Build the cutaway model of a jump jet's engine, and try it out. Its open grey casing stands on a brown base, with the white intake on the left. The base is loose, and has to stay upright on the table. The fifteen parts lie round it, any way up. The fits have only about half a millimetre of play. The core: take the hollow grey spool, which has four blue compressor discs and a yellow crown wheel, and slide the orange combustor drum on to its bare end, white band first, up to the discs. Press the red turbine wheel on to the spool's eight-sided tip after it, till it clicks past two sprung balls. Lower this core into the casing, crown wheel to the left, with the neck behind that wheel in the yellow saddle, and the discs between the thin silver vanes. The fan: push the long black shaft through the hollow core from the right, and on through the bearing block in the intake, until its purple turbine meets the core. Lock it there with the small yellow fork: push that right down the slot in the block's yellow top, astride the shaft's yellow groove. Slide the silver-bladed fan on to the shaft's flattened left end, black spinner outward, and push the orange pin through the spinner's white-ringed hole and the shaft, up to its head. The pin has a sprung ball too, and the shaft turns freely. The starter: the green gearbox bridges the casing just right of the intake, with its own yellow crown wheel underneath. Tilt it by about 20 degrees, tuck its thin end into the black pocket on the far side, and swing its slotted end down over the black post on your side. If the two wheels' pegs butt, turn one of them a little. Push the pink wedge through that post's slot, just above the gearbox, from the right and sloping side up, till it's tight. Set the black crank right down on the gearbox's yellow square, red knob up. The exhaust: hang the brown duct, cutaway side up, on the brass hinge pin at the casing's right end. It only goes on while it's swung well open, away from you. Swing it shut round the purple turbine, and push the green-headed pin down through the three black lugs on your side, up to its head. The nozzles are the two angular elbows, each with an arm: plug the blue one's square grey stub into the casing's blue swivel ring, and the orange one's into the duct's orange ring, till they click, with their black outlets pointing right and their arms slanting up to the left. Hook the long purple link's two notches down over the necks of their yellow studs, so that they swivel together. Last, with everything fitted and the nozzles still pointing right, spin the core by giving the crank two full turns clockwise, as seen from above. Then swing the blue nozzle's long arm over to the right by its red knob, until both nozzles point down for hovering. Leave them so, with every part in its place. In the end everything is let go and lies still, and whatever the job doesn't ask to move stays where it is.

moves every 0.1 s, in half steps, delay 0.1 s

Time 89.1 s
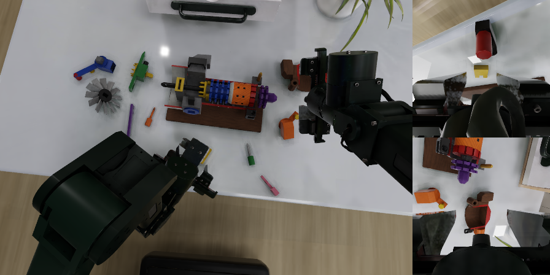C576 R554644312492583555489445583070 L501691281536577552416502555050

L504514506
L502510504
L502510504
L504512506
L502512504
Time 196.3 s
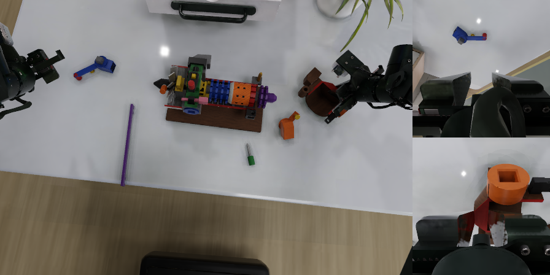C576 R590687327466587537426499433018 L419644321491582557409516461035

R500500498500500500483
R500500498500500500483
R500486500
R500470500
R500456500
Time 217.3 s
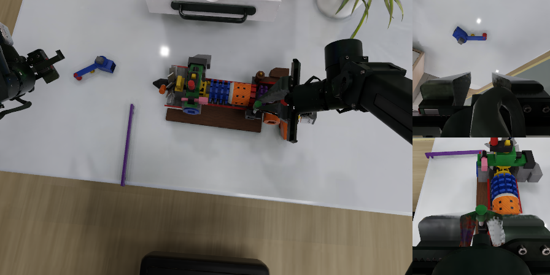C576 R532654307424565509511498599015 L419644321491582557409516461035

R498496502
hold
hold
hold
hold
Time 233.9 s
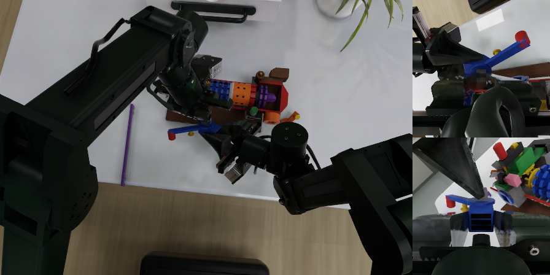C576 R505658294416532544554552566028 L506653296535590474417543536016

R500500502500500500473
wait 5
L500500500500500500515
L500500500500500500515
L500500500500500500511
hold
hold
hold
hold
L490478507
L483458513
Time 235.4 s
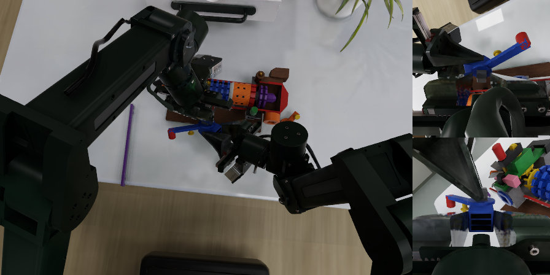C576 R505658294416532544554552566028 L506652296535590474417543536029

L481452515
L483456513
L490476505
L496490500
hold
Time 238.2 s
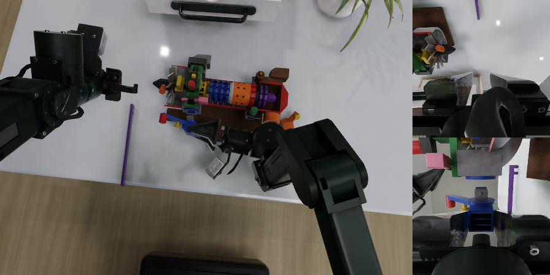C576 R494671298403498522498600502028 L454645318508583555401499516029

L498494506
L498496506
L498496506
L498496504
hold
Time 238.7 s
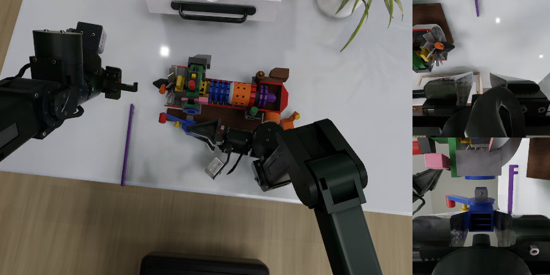C576 R494671298403498522498600501028 L454644319508582556401499516029

hold
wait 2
R502500502500502498490
hold
R502498506
R501496510
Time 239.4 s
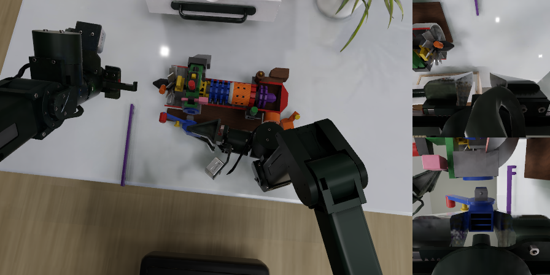C576 R494672298403499523499600500028 L454644319508582557401499516029

R503496514
R505496518
R505498516
R505498514
R505500512
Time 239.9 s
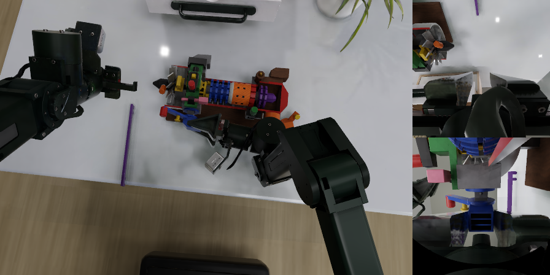C576 R494671302403499524499600501028 L454644319508582557401499516029

R507500512502502498490
R507498516
R507498520502506500490
R509498524502508500490
R512498529502510500490
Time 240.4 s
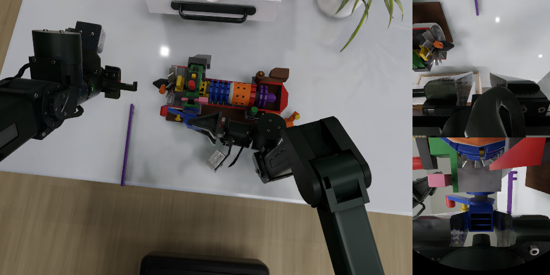C576 R494671302402499521499600501028 L454644319508582557401499516029

R512496533502512500490
R512496535502514498490
R512496537502516498490
R512496527502512500490
R511496521502510500490
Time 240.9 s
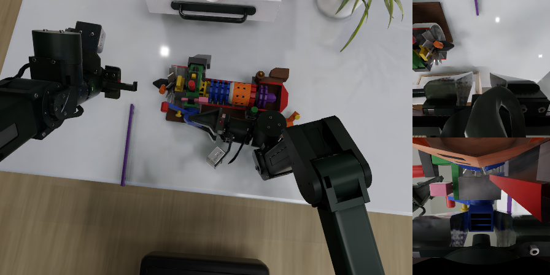C576 R495671304403499523499600501028 L454644319508582557401499516029

R511496521502510500490
R511496521502510500490
R511496521502510500490
R511496521502510500490
R509496520502508500490
R507496518502508500490
R505498512500506500490
R502500508
R502500506500504500490
R502500504
R502500504
R502500506
R504500506
R504500506
R502500504
R502500504
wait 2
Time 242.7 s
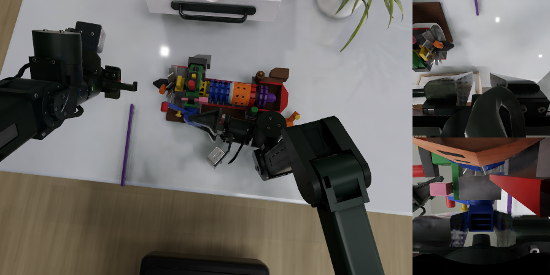C576 R495671304403499524499600502028 L454644319508582557401499516029

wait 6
R502500502500500500529
R502500502500500500530
R500500496500496500524
R489502479498488500505
R487502479498488500500
R487502479498488500500
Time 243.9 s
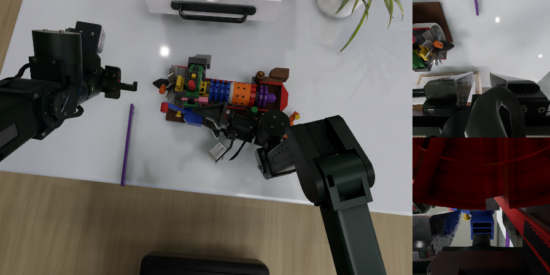C576 R497671308404499530499600502056 L454644319508582557401499516029

R489502479498488500500
R510502465500490500500
R530502456
R554490457498500498500
R564478462494506494500
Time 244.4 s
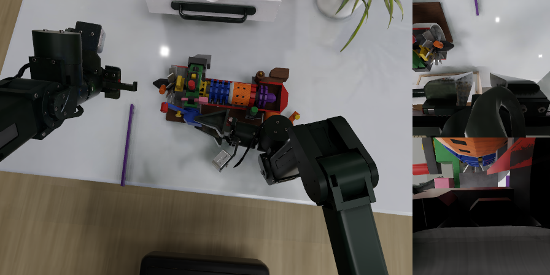C576 R501672300403500526500600498056 L454644319508582557401499516029

R593476477481518487500
R617484486469526480500
R636500495461532476500
R636510495457534474500
R632522491455534474500
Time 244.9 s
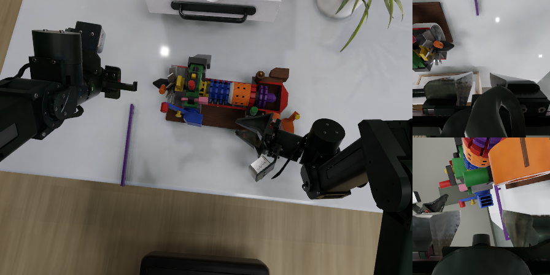C576 R530667298413522544511596473056 L454644319508582557401499516029

R629528487453532475500
R627534485453532477500
R623538483455530476500
R608552488459528478500
R594564495461526480500
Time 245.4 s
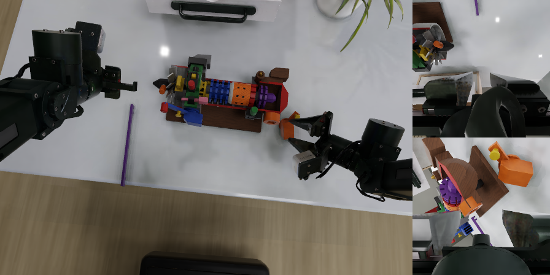C576 R561673297435555553516577439056 L454644319508582557401499516029

R544564500475514489500
R500558504490504497500
R482532503
R490508505
R500496504
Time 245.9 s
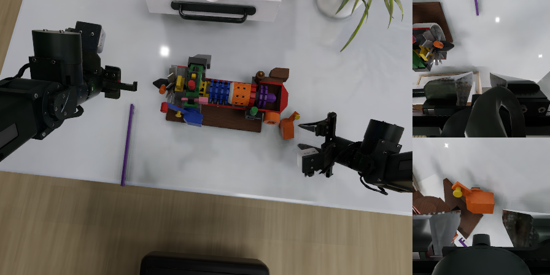C576 R565684298441564550515569430056 L454644319508582557401499516029

hold
hold
hold
hold
hold
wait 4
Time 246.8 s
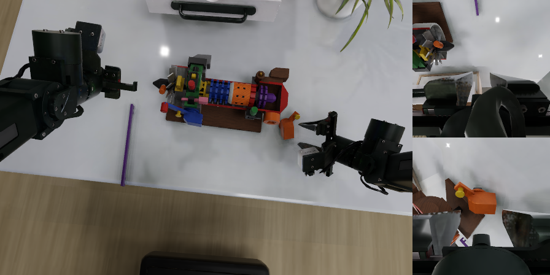C576 R565684298441563550515570430056 L454644319508582557401499516029

R490510509
R481518515
R473526518
R475528519
R483524517
R489518515
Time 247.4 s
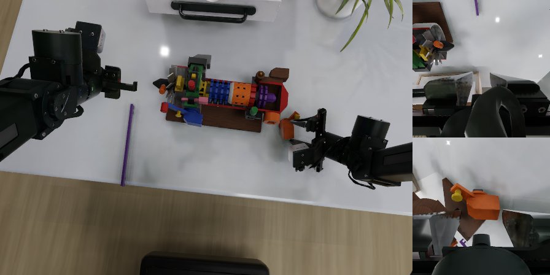C576 R560688302440562550515570430056 L454644319508582557401499516029

R496510508
R500506504
R502504500
R502504500
R502504500
R502504500
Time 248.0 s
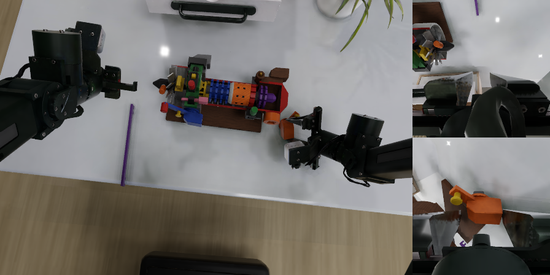C576 R559689303440562550515570430056 L454644319508582557401499516029

hold
hold
R500502498498500500460
R500502498498500500460
R500502498498500500460
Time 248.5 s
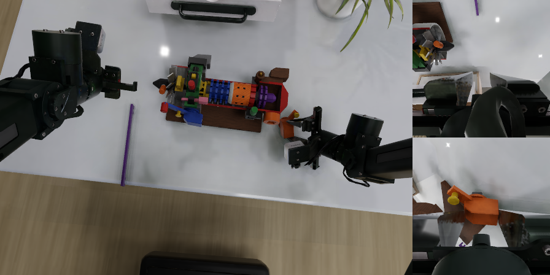C576 R560689303441563550515570430045 L454644319508582557401499516029

R500502498498500500460
R500502498498500500460
R500486498
R500472500
R498458502
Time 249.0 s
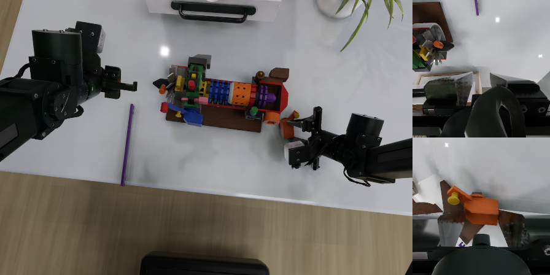C576 R560688302441564549515568429045 L454644319508582557401499516029

R498452504
R498460500
R500470500
R500482500
R500490502
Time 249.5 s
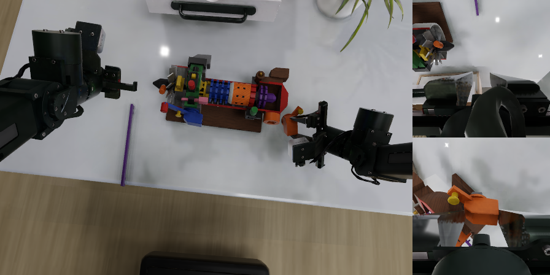C576 R560680302441564549515569429045 L454644319508582557401499516029

R500494502
R500494504
R500494504
R500494504
R500494504
R500496502
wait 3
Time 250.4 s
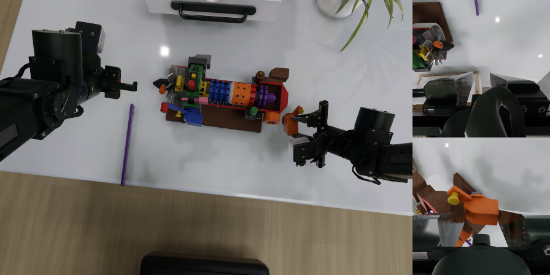C576 R560680302441564550515569429045 L454644319508582557401499516029

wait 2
R493496480507496488490
R486496461515492473490
R484498457522488459490
R486496459525488451490
R488494463531486444490
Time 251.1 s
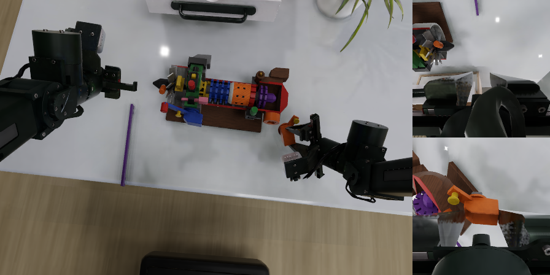C576 R556679293451569553533571438045 L454644319508582557401499516029

R488492465533484440490
R488490469535484436490
R488488473537484436490
R489486479537484436490
R491484484537486436490
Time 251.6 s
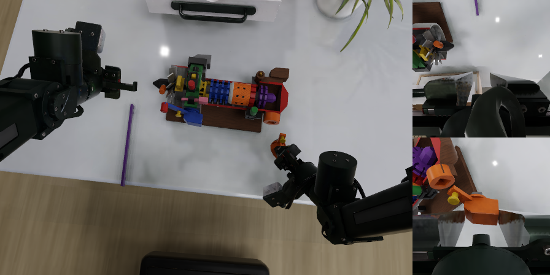C576 R550676283475572565572559463045 L454644319508582557401499516029

R491484490536486434490
R494482494536486434490
R494480502537488436490
R494478506537488436490
R498478528535488440490
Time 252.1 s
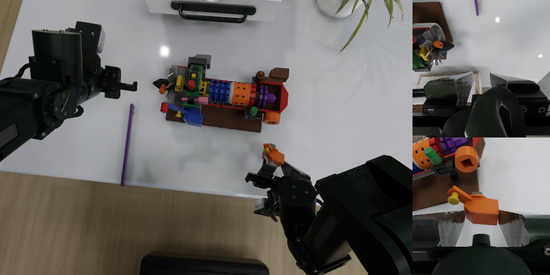C576 R545674280496560580596524486045 L454644319508582557401499516029

R501476548533490446490
R507480556522496465490
R513488551511500481490
R514496531503502490490
R511500509500502494490
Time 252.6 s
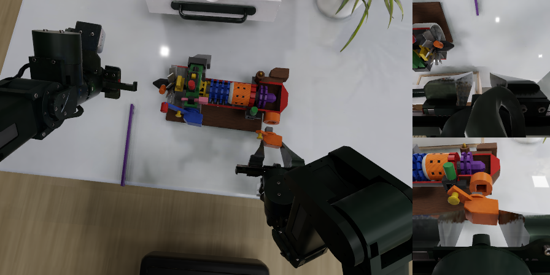C576 R545671291504547588600504494045 L454644319508582557401499516029

R506500498
R506498500
R506498500
R508498500
R506498500
R504498500
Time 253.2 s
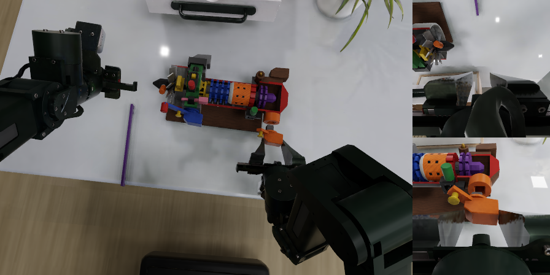C576 R545671291505548588600502493045 L454644319508582557401499516029

hold
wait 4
R500500500500500498490
R502500504
R503500510
R503500514
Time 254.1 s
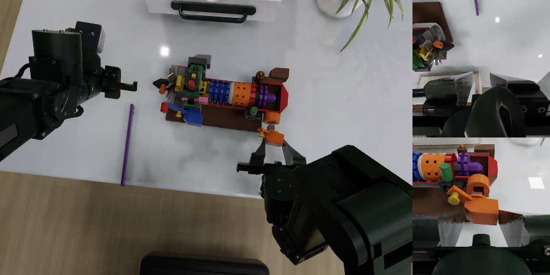C576 R546671292506548588600501493045 L454644319508582557401499516029

R501500516
R501500514
R499500514
R499500516502500502490
R501498516
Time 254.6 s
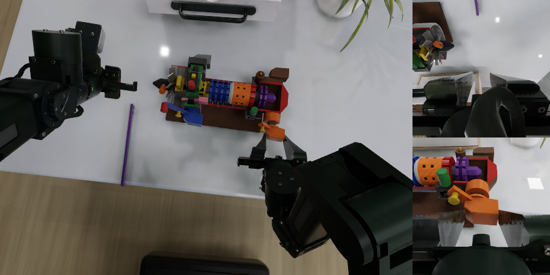C576 R546671295506548588600500492045 L454644319508582557401499516029

R501496518506502502490
R501496518506502502490
R501496518506502502490
R503494518506500502490
R503494518506502504490
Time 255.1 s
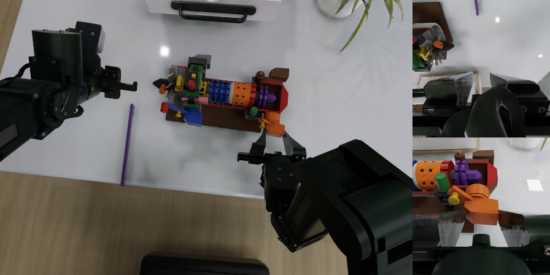C576 R546671297507546589600501492045 L454644319508582557401499516029

R500500500500500500490
R500500500
hold
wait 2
R502500502500500500515 L501528476494498500500
R502500502500500500515 L501554450488496503500
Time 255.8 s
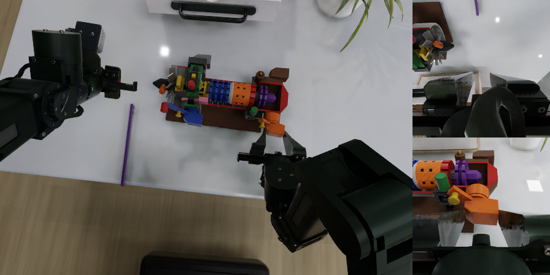C576 R547671297507546589600500492046 L454645317508582556401499515029

R499488478500500500512 L502582424482492503500
R493478452 L501592416480490503500
R513470443499516518500 L499598412480490503500
R535468446496532534500 L499598412480490503500
R554478461495546546500 L500596426484490503500
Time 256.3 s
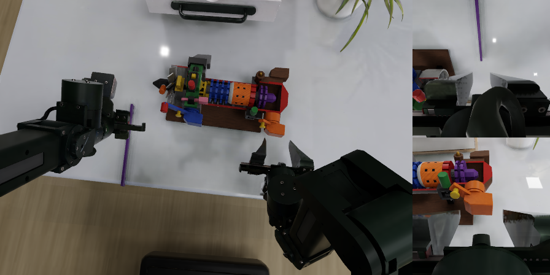C576 R549665288510547587598509484058 L454667296503591541400499510029

R562492471491550553500 L501594438486490503500
R567498474489552557500 L501574474494494502500
R563498475489552559500 L500556502
R559500475489550559500 L499526512
R559502473487548559500 L498508506
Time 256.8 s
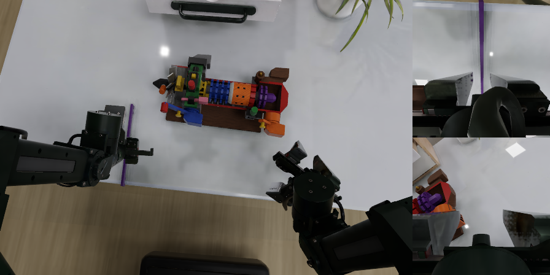C576 R566661283523558578572544446058 L455684289500594535400498506029

R557502473487548559500
R555502473487548559500
R553502473489550559500 L498502498
R553498475489550559500 L498502498
R549498477491546559500 L498502498
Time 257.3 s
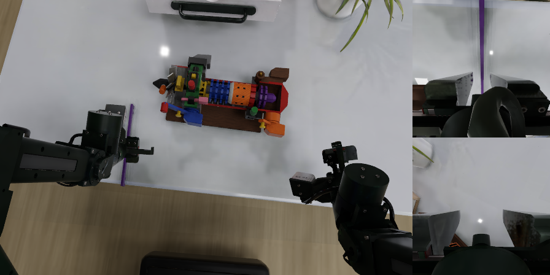C576 R582660277523573564521560423058 L454683290500593536400498506029

R543498480491544557500
R527500484492532544500
R517500489494524534500
R504500494497512520500
R496500498499504510500
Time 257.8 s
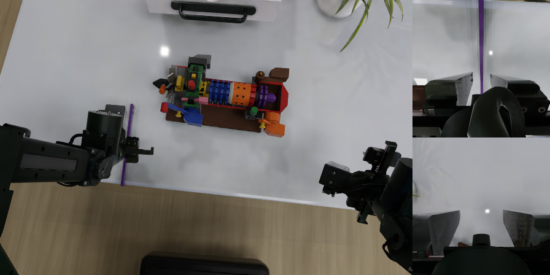C576 R590660273516582555484557420058 L454684290500593536400498506029

R492500502500500506500
R492498504
R492498504
R492498506
R494498504
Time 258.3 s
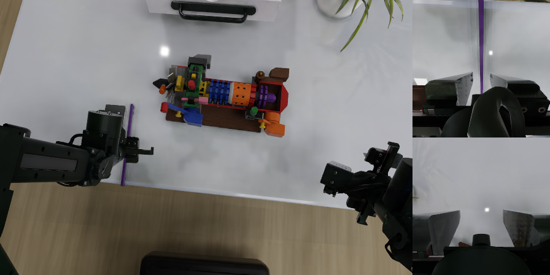C576 R590660273515582555483557419058 L454684290500593535400498506029

R496500502
hold
hold
hold
L500514504
L498528508
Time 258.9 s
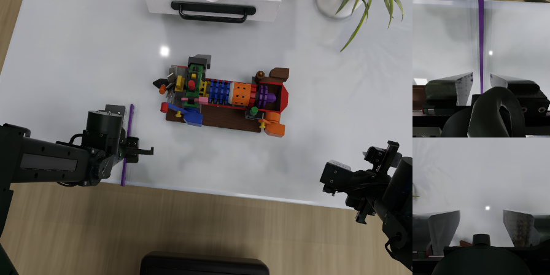C576 R589660273514582555483557420058 L454685290500594535400497506029

L499536514
L499534520
L501526518
L501520512
L500510508
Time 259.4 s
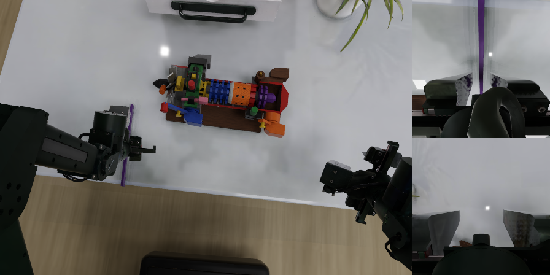C576 R589660273514582555483557420058 L454692292499594535400497505029

L500502504
L500498504
L500498504
hold
L502498504
hold
L502500502500500500471
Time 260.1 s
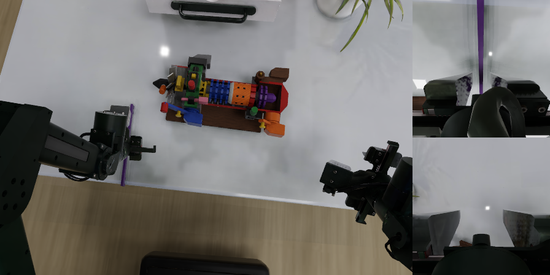C576 R589660273514582555483557420058 L454693292499594535400497506029

L502500502500500500471
L502500500500500500485
L500500498498500500495
L500500498498500500495
L500500498500500500495
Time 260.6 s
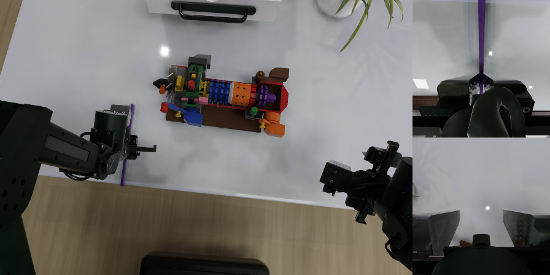C576 R589660273514582555483557420058 L454693293499594535400497506005

L500486498
L500472498
L500458502
L500456502
L500464498
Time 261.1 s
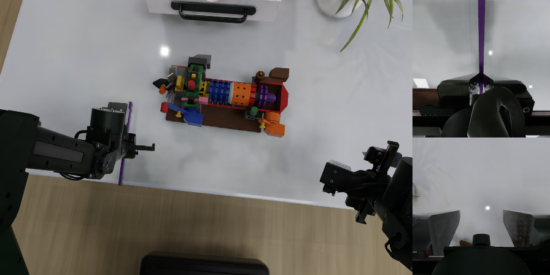C576 R589660273514582555483557420058 L454686293500593536400497506005

L500474496
L500488496
L500496500
hold
hold
